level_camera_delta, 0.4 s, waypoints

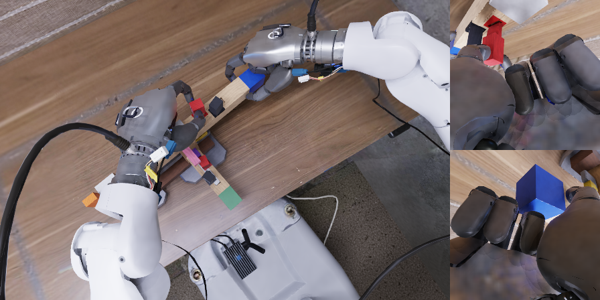R 38 578 260, -41 86 -32, 63 1 -78, 34, tips -24 -142 236, -20 -182 236, -4 -138 138, 19 -142 130, 32 -145 124. L -56 506 191, 40 86 31, -52 -6 85, 16, tips -45 154 226, -44 176 227, -18 138 131, 4 142 127, 22 144 123. Camera 768, 0 98 21, 100 0 0

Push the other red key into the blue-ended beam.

R500500500500500500466t500500500i500500500 L501507500500500500484t500500500i500500500l500500500
